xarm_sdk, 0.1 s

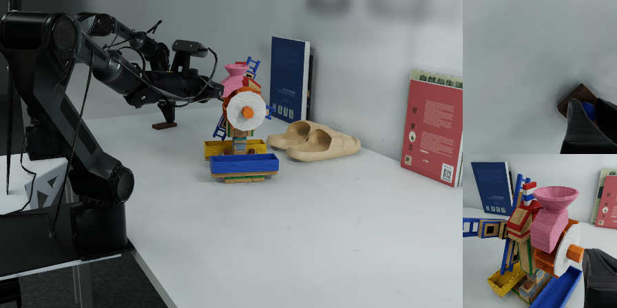R 292 -162 239, 94 29 -17, 30 -95 0, 0. L 411 440 27, 15 -9 -98, -53 -85 0, 19. Camera -200 -1169 451, 44 84 -30, 89 -46 1
right.set_servo_cartesian([292.4, -162.3, 238.6, -178.6, -80.2, 16.0])
right.set_gripper_position(0)
left.set_servo_cartesian([411.0, 439.8, 27.5, -179.8, -10.3, -32.0])
left.set_gripper_position(161)

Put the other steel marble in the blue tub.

right.set_servo_cartesian([292.4, -162.3, 238.6, -178.4, -80.2, 15.8])
left.set_servo_cartesian([409.1, 422.6, 49.2, -178.8, -11.7, -33.1])
left.set_gripper_position(0)
